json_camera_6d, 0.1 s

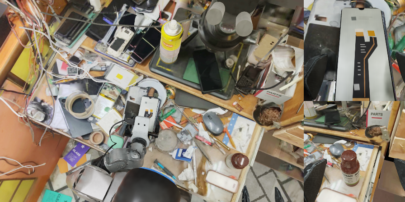R 313 256 739, 4 -87 49, 100 7 3, 82. L -25 72 942, 16 -62 77, 98 18 -6, 82. Camera 914, 0 -25 -97
{"right": {"position": [0.313, 0.256, 0.739], "rotation": [0.060, -0.487, -0.871, 0.997, 0.067, 0.031], "gripper": 0.082}, "left": {"position": [-0.025, 0.072, 0.942], "rotation": [0.097, -0.767, -0.634, 0.982, 0.176, -0.063], "gripper": 0.082}}

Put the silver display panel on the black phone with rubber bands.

{"right": {"position": [0.313, 0.256, 0.739], "rotation": [0.060, -0.487, -0.871, 0.997, 0.067, 0.031], "gripper": 0.082}, "left": {"position": [-0.025, 0.074, 0.949], "rotation": [0.098, -0.767, -0.634, 0.983, 0.176, -0.060], "gripper": 0.082}}
